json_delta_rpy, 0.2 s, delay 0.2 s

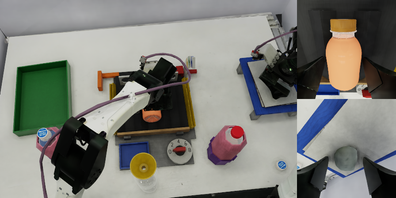R 383 -424 97, 11 13 -98, 74 -67 -1, 76. L 374 15 57, 37 0 -93, -1 -100 0, 83. Camera 5 46 888, 43 -3 -90, -10 -99 -2

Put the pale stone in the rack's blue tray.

{"right": {"position": {"x": 0.5, "y": -0.2, "z": 0.0}, "grip": 0.26}, "left": {"position": {"x": -0.5, "y": 0.9, "z": -0.5}, "rotation": {"roll": 0.2, "pitch": 0.0, "yaw": 0.3}, "grip": 0.35}}
